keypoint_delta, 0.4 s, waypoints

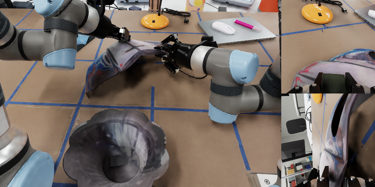R 60 394 572, -61 34 71, 13 93 -34, 22. L -66 379 639, 50 65 57, 84 -22 -49, 38. Camera 481, -1 73 68, 100 1 0

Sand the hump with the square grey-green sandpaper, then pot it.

R501501499503522493497482508 L486504520472510513535496475
